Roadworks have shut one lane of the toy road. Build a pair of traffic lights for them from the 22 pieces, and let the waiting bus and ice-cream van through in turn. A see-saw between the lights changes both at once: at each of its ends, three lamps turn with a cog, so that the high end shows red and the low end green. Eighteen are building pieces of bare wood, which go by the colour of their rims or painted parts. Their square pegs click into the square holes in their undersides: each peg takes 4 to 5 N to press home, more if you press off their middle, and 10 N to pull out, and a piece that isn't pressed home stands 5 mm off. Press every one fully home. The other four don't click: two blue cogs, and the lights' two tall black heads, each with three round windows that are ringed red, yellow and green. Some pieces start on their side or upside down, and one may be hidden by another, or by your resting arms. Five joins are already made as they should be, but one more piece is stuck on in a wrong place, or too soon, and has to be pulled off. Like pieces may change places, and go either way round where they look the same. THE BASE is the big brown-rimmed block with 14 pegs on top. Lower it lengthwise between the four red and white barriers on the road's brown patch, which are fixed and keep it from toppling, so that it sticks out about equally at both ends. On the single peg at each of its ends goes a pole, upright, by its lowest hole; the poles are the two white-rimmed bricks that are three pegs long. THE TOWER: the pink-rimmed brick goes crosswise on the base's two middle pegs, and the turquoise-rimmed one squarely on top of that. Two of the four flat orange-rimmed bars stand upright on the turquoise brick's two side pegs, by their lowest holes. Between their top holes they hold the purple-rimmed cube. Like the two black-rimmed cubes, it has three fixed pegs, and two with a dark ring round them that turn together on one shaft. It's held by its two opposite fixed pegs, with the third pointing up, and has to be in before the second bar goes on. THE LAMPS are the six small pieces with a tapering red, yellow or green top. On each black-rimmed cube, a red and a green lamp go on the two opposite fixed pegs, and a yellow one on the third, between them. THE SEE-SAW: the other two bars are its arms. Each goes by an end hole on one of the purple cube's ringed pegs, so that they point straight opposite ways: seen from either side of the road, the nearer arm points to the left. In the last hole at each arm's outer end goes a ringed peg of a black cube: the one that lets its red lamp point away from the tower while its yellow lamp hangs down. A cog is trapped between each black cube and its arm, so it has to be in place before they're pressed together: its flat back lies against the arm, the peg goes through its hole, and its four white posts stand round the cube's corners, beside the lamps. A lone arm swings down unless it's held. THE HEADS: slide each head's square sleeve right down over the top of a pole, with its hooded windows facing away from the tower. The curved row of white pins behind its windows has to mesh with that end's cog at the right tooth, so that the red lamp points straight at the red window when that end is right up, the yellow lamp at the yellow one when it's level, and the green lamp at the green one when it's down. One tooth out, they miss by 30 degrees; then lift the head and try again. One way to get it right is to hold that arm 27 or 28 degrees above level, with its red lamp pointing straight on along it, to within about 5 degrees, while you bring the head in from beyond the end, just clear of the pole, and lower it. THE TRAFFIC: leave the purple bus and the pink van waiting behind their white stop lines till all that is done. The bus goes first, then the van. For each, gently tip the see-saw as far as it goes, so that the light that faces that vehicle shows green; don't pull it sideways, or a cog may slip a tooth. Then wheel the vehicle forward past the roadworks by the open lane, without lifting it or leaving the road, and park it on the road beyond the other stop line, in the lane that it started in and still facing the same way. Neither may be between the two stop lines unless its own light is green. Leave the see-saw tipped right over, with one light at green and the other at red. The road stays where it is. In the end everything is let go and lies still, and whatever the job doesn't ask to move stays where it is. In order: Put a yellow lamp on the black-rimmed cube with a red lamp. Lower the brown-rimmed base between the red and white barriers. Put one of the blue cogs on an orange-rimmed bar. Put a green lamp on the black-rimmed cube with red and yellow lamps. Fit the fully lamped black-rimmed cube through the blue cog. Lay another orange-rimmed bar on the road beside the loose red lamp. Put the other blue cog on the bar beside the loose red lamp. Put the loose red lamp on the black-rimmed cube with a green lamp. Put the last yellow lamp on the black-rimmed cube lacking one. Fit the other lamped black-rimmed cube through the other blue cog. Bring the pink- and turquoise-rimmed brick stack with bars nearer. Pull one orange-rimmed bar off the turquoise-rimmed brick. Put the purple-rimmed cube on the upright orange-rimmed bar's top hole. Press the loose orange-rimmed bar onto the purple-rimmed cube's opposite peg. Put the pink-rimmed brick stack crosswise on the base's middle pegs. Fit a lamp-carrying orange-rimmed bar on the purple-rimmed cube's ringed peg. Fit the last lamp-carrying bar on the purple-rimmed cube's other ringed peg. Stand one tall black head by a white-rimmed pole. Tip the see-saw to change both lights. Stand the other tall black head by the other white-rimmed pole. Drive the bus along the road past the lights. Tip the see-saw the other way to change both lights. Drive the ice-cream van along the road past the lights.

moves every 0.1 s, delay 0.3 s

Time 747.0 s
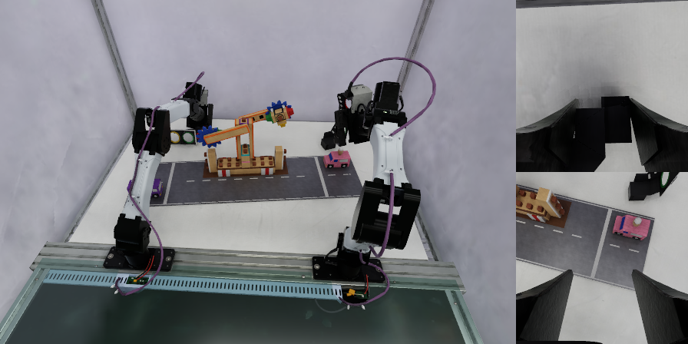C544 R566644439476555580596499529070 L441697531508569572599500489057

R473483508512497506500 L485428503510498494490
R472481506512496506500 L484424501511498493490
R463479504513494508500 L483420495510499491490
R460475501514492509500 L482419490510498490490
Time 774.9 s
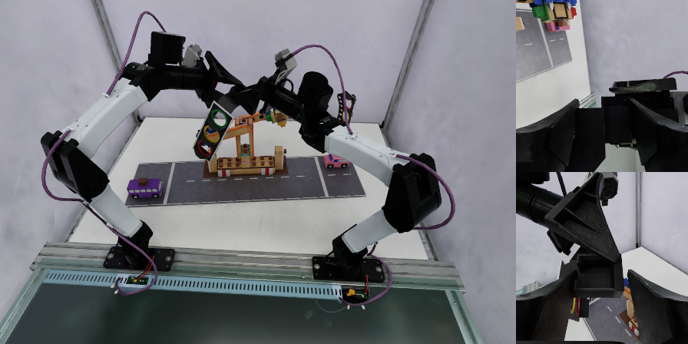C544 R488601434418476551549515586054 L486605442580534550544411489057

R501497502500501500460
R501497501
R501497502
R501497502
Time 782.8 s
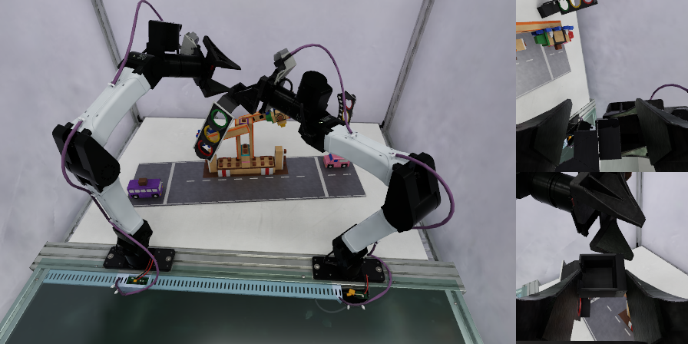C544 R488601434417477551549515586048 L484600452580530552543411486074

R527522502474504497490 L484500473516500507500
R525524502471503497490 L480499463521502509500
R523526502470503498490 L480494462526503509500
R520527502469503498490 L486498467528505510500
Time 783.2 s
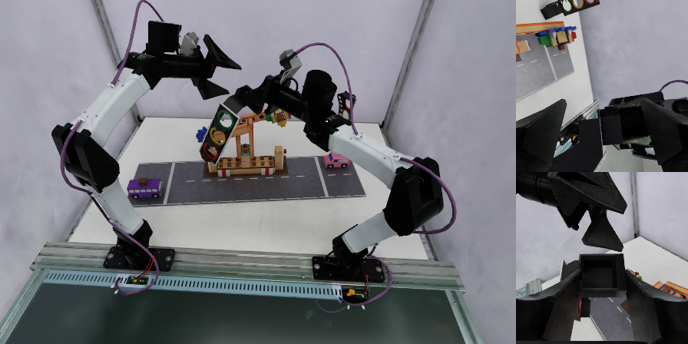C544 R493603435419484557552524582048 L483601451579531552546413483087

R517528503469503499490 L490507475527504512500
R514526505469503500490 L496517485527504513500
R512525509468504500490 L500521492527503513500
R509528514467505501490 L505524499528502512500
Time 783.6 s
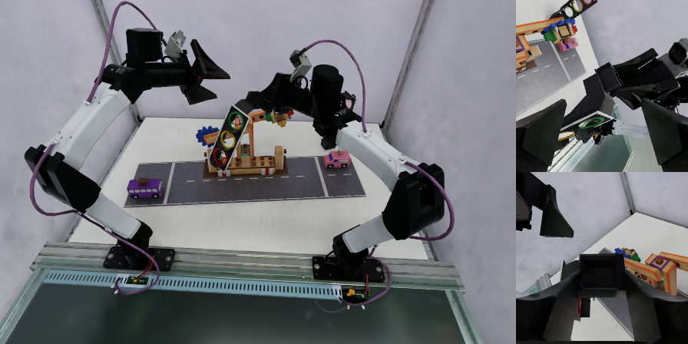C544 R500608437422499563557541571048 L476599438580524556550422462087

R507530517467505501490 L508523503529502511500
R506531519467506501490 L511522507528501509500
R505529520468506502490 L513521509528500508500
R504522512475504502490 L509512508521499505500
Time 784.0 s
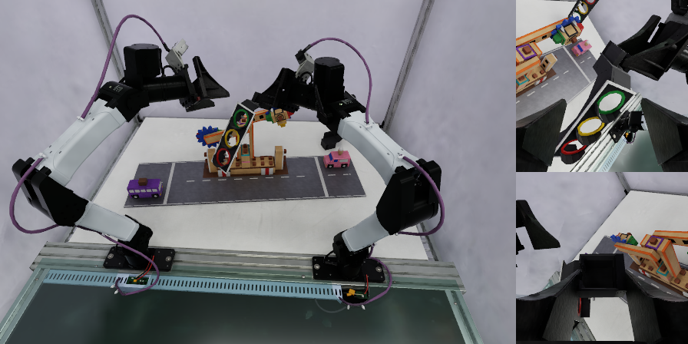C544 R504612441426513566559557556048 L476606433580520556555440442087

R503521510477504502490 L508507508518499504500
R503519508479504502490 L506502508515498502500
R502516510481503502490 L507505506514498502500
R502515507484503501490 L506508504509499502500
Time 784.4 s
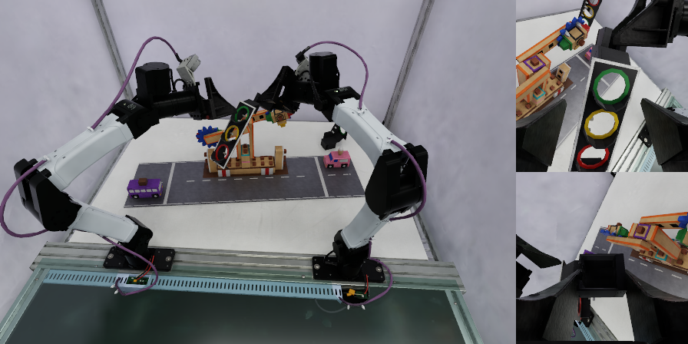C544 R505617448429526566561569539048 L480614434581516557557457430087

R502515503486502501490 L506506504507499501500
R502512500488501501490 L507503506505498500500
R502509500490501501490 L509506506504498500500
R502509501490501501490 L510510507
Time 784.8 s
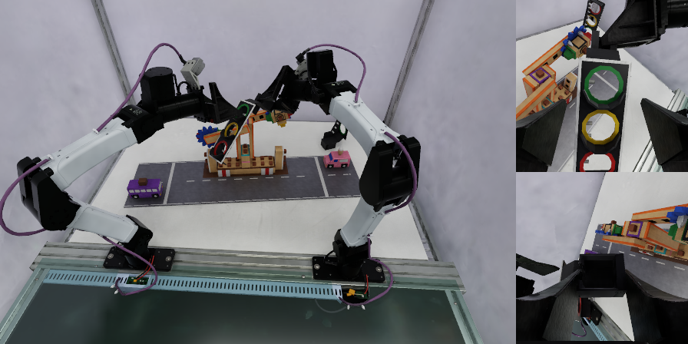C544 R506620453431533565561574527048 L482615435581511558558467425087

R502509500491501501490 L508513506
R501508498492500501490 L508512507
R501507497493500501490 L508511506
R501506497494500500490 L508510505
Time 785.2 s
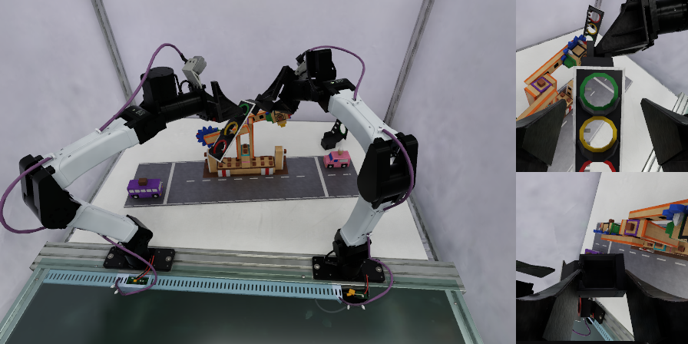C544 R506621454432536564561576522048 L484613437581507559558470424087

R501506497494500500490 L506509504
R501506497494500500490 L504507502
R501507497494500500490 L503505501
R501507497494500500490 L503506501
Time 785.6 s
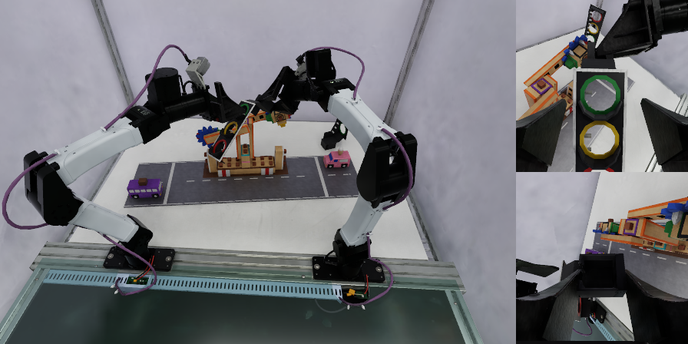C544 R506622454432537564561576521048 L485614438580507559558471424087

R501507497494500500490 L503506501
R501507497494500500490 L503506501
R501507497494500500490 L503506501
R501507497494500500490 L503506501
R501506498495500500490 L503506501
R501505498497499501490 L503506501
R501502499 L503506501
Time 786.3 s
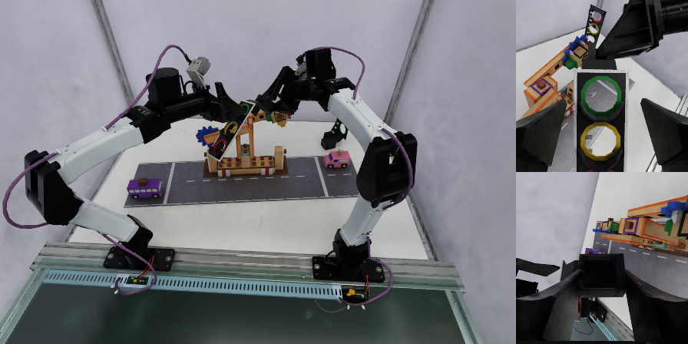C544 R506622454433538563561577519048 L486614438580507559558471424087

R500501499 L503506501
R499501498 L501507501
R498501498 L500506501
R499501498 L500505500
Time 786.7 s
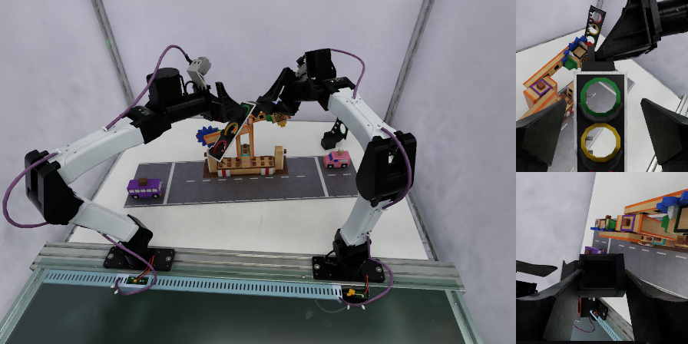C544 R507623454433540562561577517048 L486614438580507559558471424087

R499501498 L500504500
R499501498 L500504500
R499501498 L500504500
R499501498 L500504500
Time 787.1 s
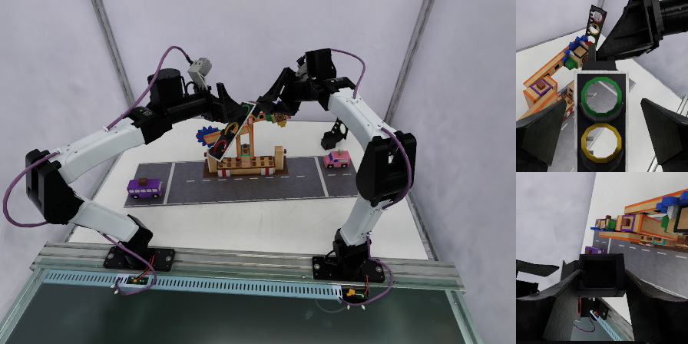C544 R507623454433540562561577517048 L486615439580507560559471425087

R499501499 L500504500
L500504500
L500503499
L500503499
L500503500
L500503499
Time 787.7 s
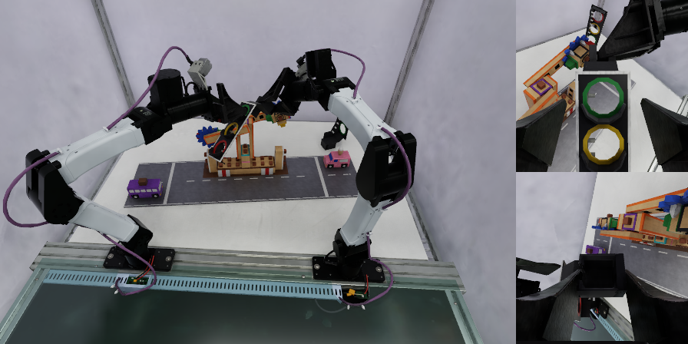C544 R506623453432540561561578517048 L486615439580507560559471425087

R500501500 L503501501
R500500500 L505500503
L507498505
L508494506501500501500
L508489506
L508484505503500498500
L507483505503500498500
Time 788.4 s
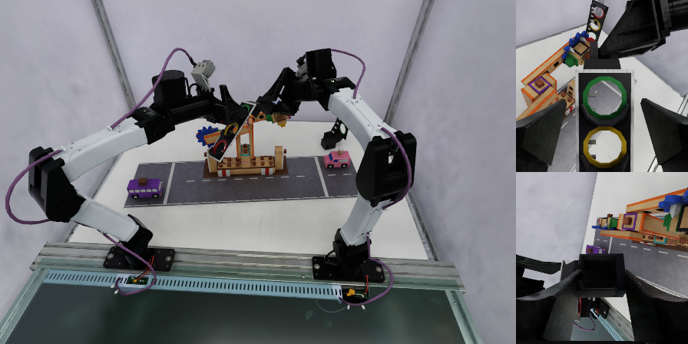C544 R506623453432540561561578517048 L488618440580510559559470425087

L507483506503500497500
L508483506503500497500
L508482506504499497500
L508482506504499497500
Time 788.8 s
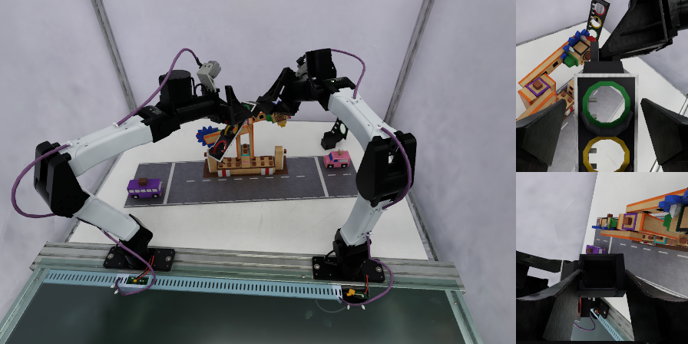C544 R506623453432540561561578517048 L490619441580512559560471425087

L508481506504499497500
L507481507504499497500
L508482507503500497500
L508482506503500497500
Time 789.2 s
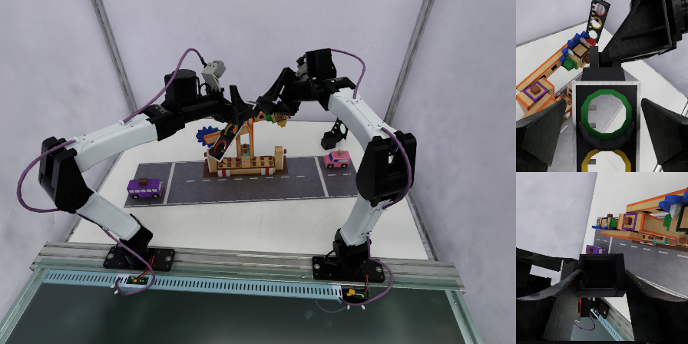C544 R506623453432540561561578517048 L493620443579512560560471425087

L508482506503500497500
L506482504503500497500
L503484502503500497500
L501487501503500497500
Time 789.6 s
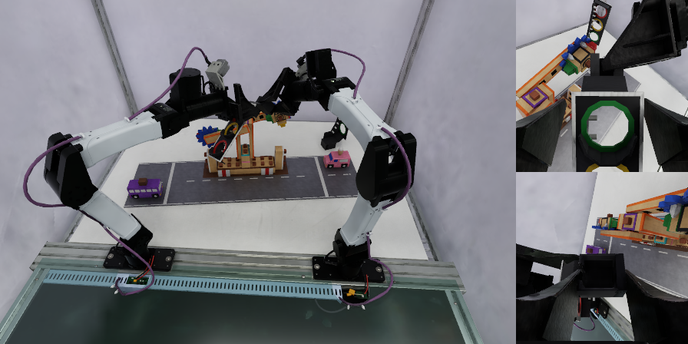C544 R506623453432540561561578517048 L495620445579512560561472426087

L501488500503500497500
L501489500503500497500
L500491500502500498500
L500492499
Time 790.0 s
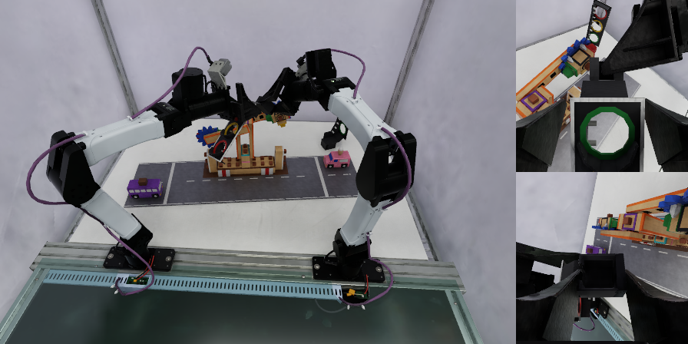C544 R506623453432540561561578517048 L496620446579511560560472425087

L500494499
L500494499
L500494499
L500494499
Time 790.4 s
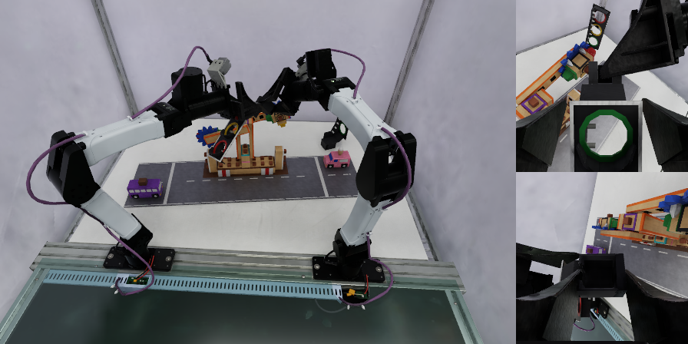C544 R506623453432540561561578517048 L497619446579510560560472425087

L500494499
L499494499
L499494500
L499494500
L499494500
L499494500
L499494500
L499494500
L499494500
L499494500
L499495500
L499497500
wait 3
L499499500500500500460
